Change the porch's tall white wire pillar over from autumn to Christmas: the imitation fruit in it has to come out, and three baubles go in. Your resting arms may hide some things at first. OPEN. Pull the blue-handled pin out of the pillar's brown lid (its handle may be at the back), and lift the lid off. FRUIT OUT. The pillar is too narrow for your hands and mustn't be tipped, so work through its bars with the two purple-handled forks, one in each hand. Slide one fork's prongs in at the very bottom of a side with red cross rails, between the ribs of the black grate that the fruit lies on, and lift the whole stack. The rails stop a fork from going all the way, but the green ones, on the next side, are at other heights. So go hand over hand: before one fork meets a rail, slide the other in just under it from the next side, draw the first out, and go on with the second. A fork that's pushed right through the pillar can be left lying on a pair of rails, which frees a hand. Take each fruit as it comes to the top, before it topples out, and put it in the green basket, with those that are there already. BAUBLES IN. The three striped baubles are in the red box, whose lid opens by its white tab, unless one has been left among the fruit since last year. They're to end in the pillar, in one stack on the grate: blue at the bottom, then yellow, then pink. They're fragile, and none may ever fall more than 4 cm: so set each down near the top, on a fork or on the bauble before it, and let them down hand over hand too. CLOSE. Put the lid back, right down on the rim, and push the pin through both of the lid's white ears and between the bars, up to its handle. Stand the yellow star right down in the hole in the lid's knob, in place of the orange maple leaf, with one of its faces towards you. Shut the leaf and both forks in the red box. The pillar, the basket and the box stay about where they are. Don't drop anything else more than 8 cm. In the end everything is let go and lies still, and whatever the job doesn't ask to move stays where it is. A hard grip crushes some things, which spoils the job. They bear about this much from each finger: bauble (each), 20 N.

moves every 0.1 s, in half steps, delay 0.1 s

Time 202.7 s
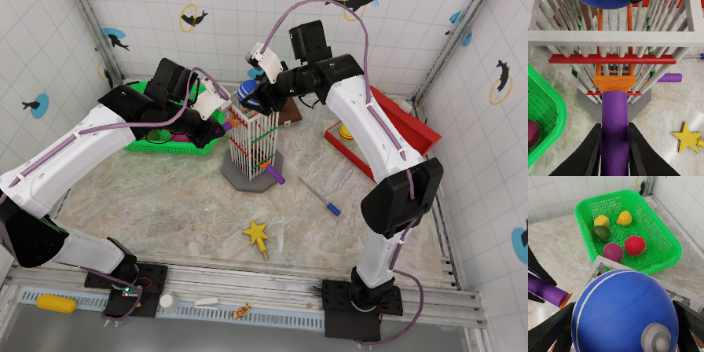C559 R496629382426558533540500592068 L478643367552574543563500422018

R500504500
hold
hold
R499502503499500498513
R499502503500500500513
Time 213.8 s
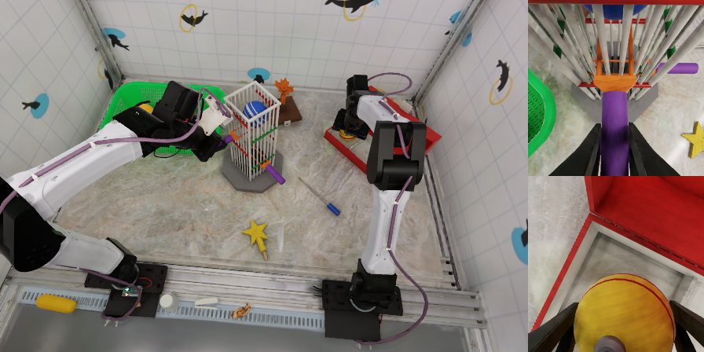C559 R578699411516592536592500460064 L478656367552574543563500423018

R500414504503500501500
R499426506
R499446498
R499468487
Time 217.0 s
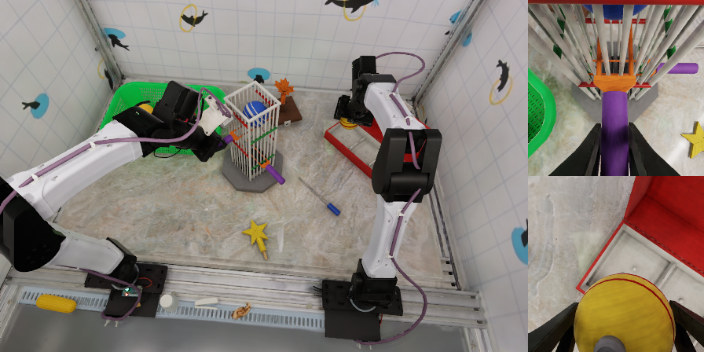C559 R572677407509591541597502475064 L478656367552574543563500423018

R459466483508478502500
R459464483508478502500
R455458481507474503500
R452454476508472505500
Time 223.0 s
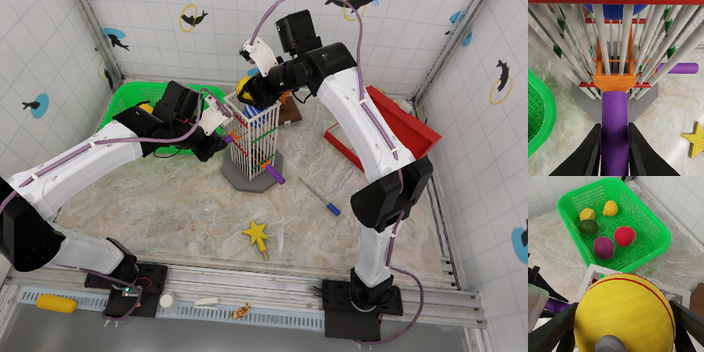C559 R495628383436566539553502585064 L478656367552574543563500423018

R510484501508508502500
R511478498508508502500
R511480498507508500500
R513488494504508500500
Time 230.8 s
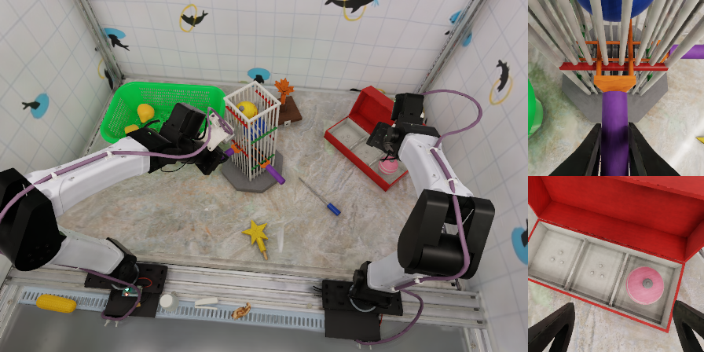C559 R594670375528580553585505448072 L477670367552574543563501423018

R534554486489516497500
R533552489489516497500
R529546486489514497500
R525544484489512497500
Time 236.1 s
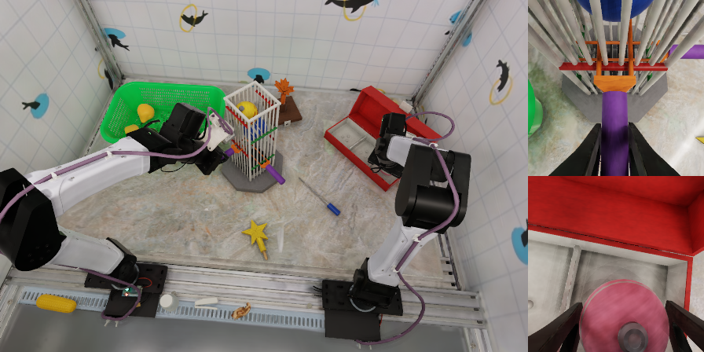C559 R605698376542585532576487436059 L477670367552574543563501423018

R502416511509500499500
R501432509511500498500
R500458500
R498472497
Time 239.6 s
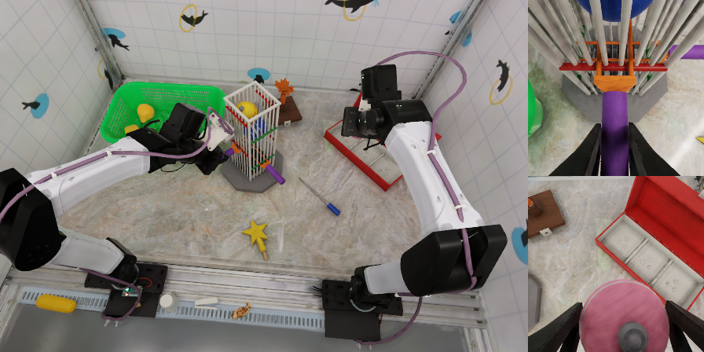C559 R563643372510578561599495490059 L477670367552574543563501423018

R391426481500456507500
R390430482500456507500
R384440488499454506500
R380454493496454505500
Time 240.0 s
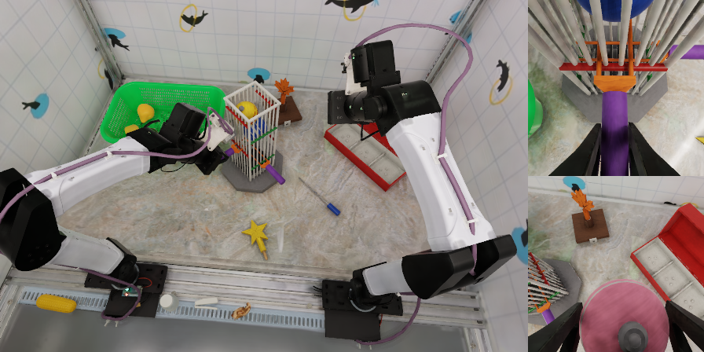C559 R547625369494573568599498511059 L477670367552574543563501423018

R373460501498452504500
R368458505501452506500
R376470509503456505500
R384484511501460506500
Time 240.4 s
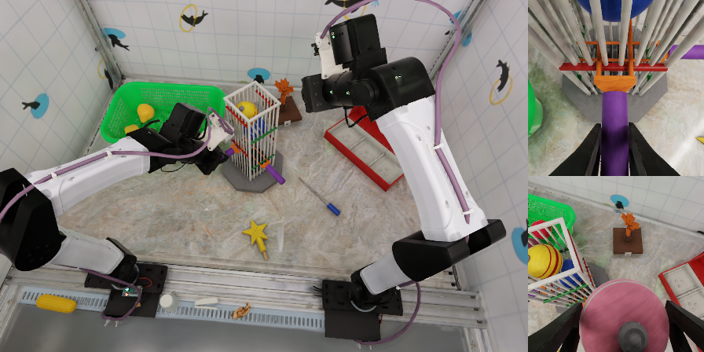C559 R530613368478569569595498533059 L477670367552574543563501423018

R398498514500464504500
R415506515500470504500
R424520515498474504500
R431526515498478504500
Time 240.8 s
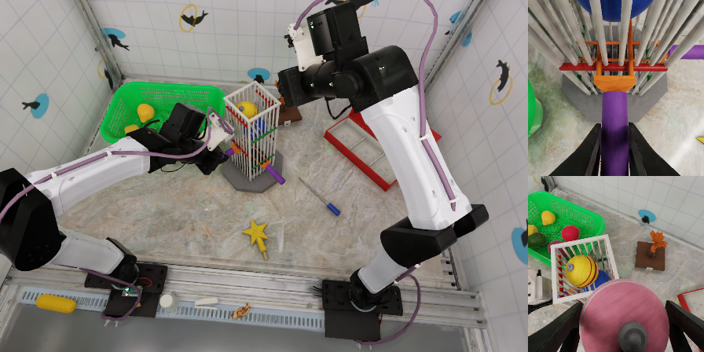C559 R518609369467567567589498546059 L477670367552574543563501423018

R432526519499480506500
R436524522501482506500
R439524524501484506500
R443526526501484506500
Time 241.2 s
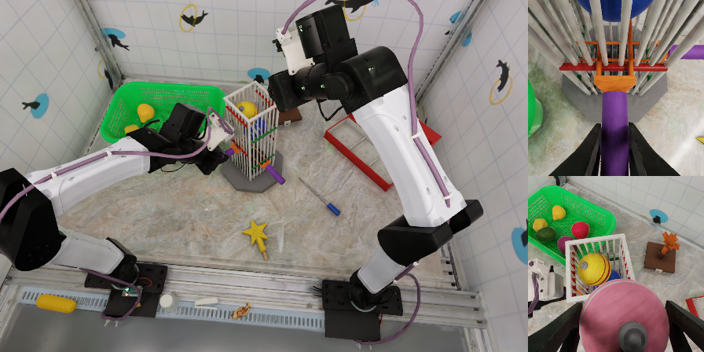C559 R513611368463567564586498552059 L477670367552574543563501423018

R443528526499486506500
R444532528499486506500
R443532526499486506500
R447528524499486506500
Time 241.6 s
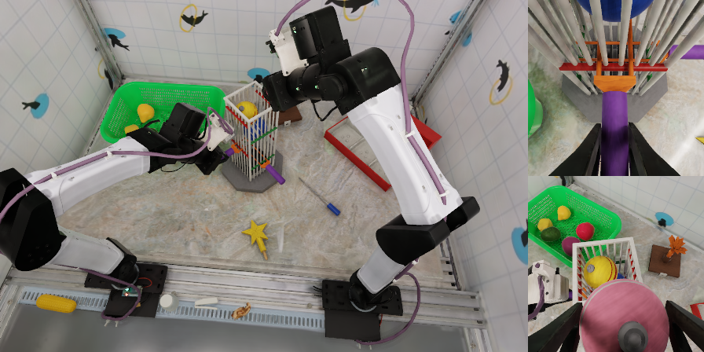C559 R510612368461567563584498554059 L477670367552574543563501423018

R453526523499488506500
R457526522499490506500
R460524523499492506500
R462524522499492506500
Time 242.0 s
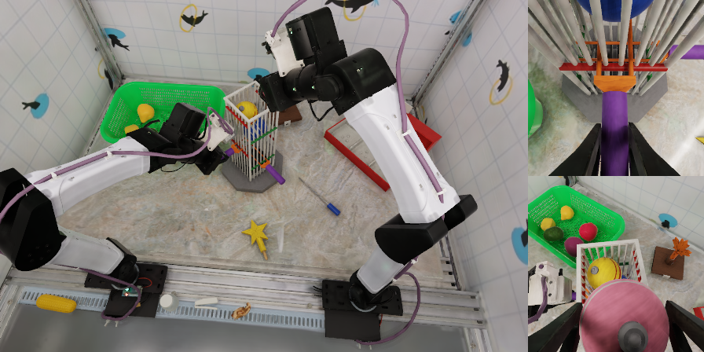C559 R508612368460567563583498556059 L477670367552574543563501423018

R463524521499492506500
R464524522499492506500
R468520520499492506500
R476510515500494504500
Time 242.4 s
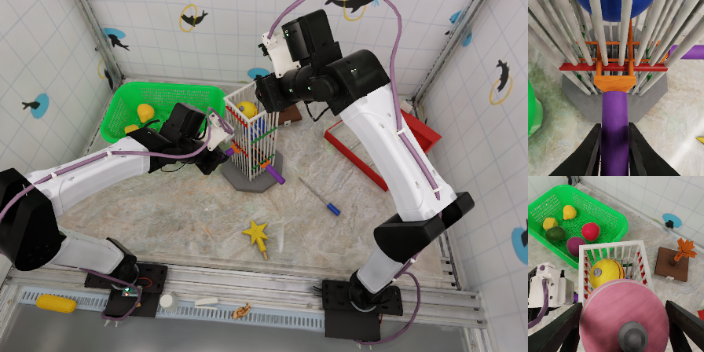C559 R506615370458567561582499557059 L477670367552574543563501423018

R486498509
R496492500
R500494500
R503498498
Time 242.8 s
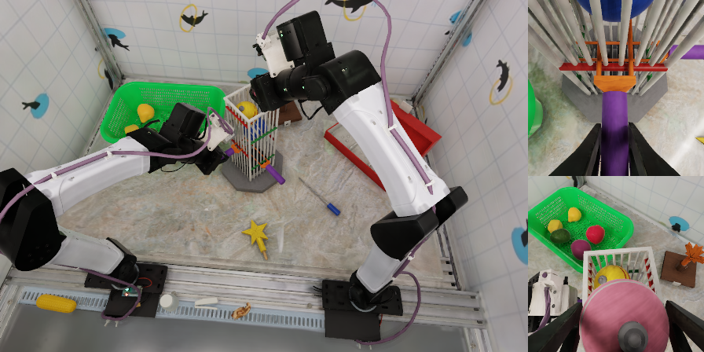C559 R504615372456566560581500559059 L477670367552574543563501423018

R503498498
R503500498
R503498498
R503498498
R503498498
R503498498
R503498498
R503498498
R488502519
R474506542502502499500
R460510560503502501500
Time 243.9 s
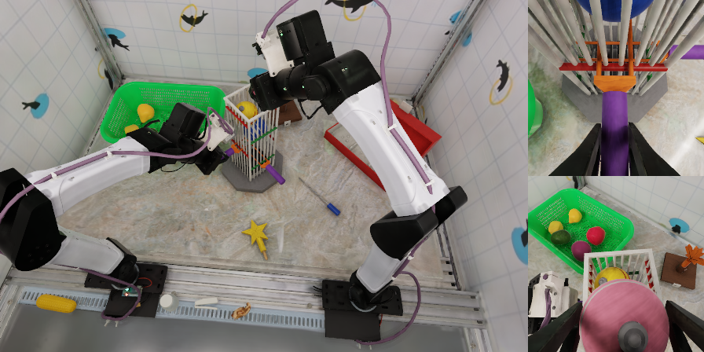C559 R503615373455566561581500559059 L477670367552574543563501423018

R458520564503502501500
R470514547
R479512534508502505500
R485510526511502507500
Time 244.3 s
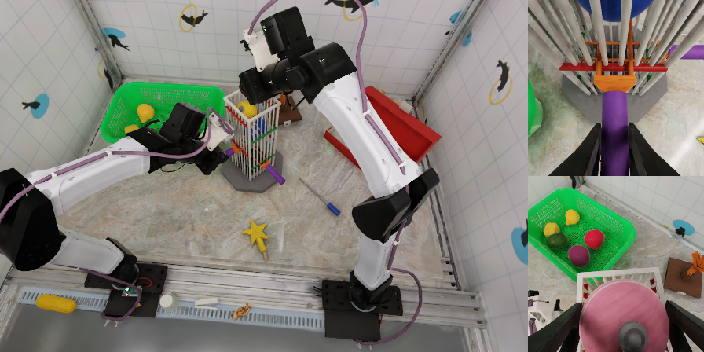C559 R497620380456567559581500559059 L477670367552574543563501423018

R489508521511502507500
R496508509508502505500
R500488504511502507500
R503484501510502505500
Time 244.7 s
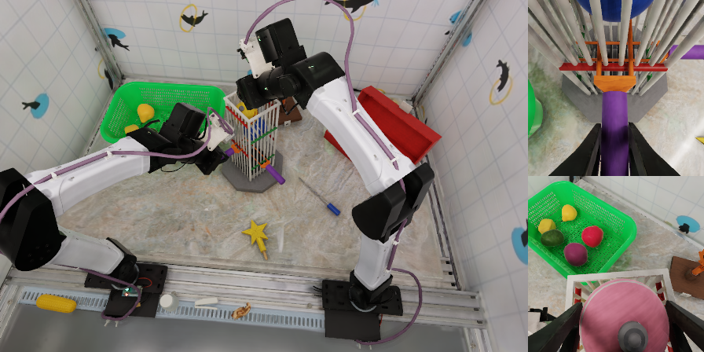C559 R496627383457568559581500559059 L477670367552574543563501423018

R503480498510502505500
R503480498509502506500
R506486494508502505500
R507488493507502503500
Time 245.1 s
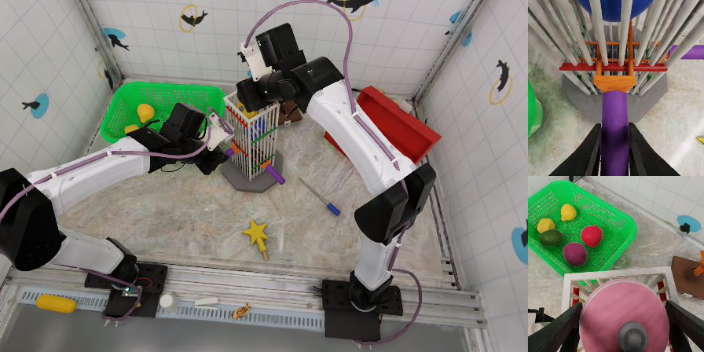C559 R496629383456568559581500559059 L477670367552574543563501423018

R507488493504502502500
R506486494504502502500
R506484494507502503500
R506484494507502503500
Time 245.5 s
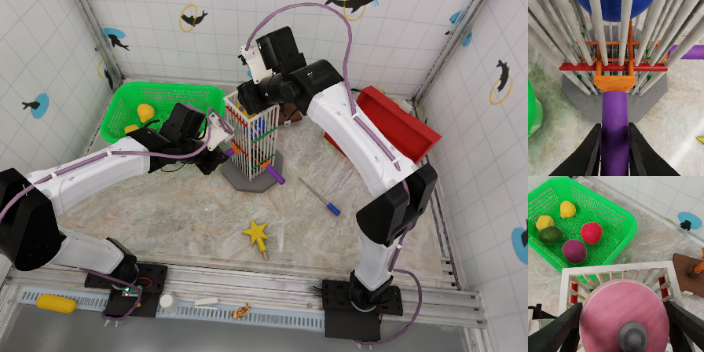C559 R496630382457569559581500559059 L477670367552574543563501423018

R504484495507502503500
R505484497
R503484498
R503484498
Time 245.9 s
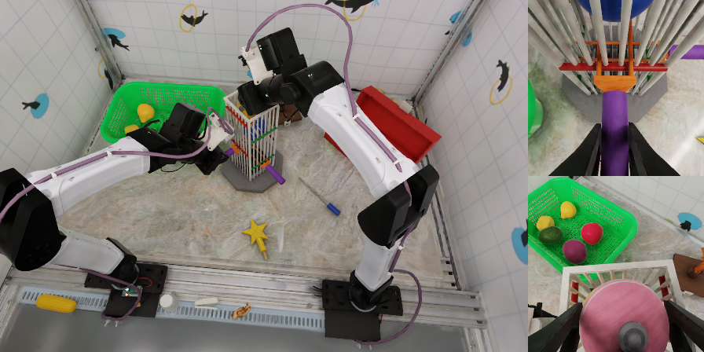C559 R496630382456568559580500559059 L477670367552574543563501423018

R502484499
R503490501
R502496503
R502502503
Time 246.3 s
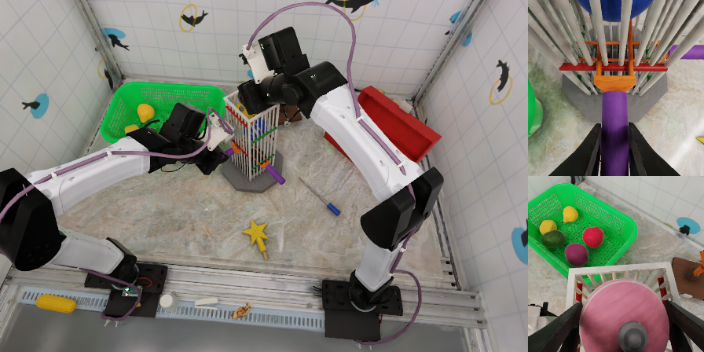C559 R496628381455566560580500560059 L477670367552574543563501423018

R502504503
R502504503
R501504502
R501504502
hold
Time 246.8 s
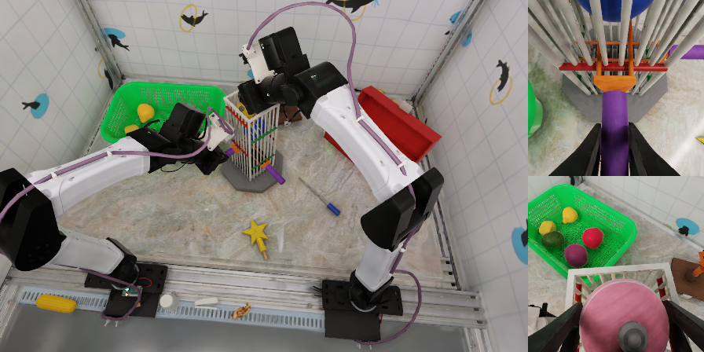C559 R497628381455566561580500559059 L477670367552574543563501423018

hold
R500502500497500499513
R501502502497500499513
R500502500497500499508
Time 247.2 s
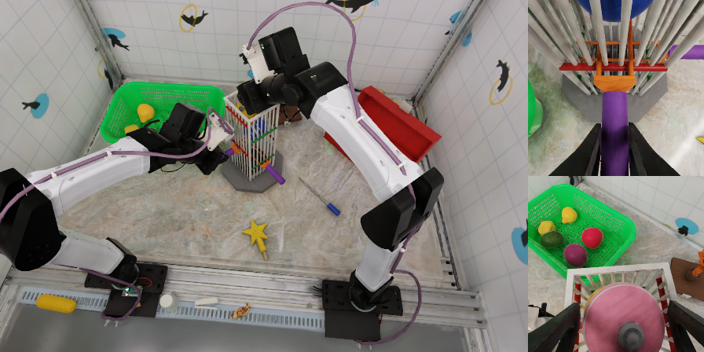C559 R497628381456566561581500559064 L477670367552574543563501423018

hold
hold
hold
hold
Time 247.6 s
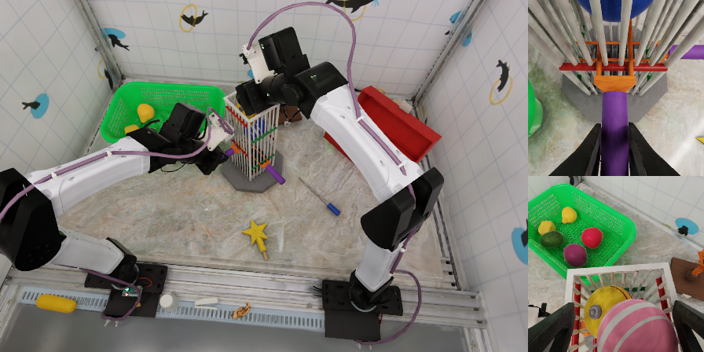C559 R497628381456566561581500559071 L477670367552574543563500423018

R500504500
R499510498
R499514498
R509502485492500495500
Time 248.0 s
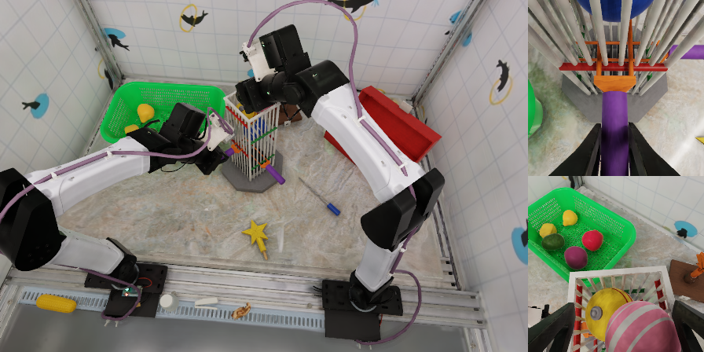C559 R497626381455565561581500559071 L477670367552574543563500423018

R518488472489500493500
R524470466491500494500
R524456466496500498500
R523466465499500498500
